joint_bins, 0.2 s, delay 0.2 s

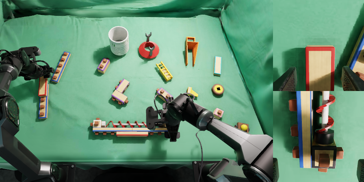R joints 39 88 -48 3 56 -53, 186 -139 63, -1 0 -100, 100 -2 -1, 86. L joints 12 114 -80 2 46 7, 418 400 38, 25 3 -97, 11 -99 0, 50. Camera 0 0 851, 38 -2 -92, -2 -100 1

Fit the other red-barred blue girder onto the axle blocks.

128 128 128 128 128 128 220 129 128 128 127 128 128 116
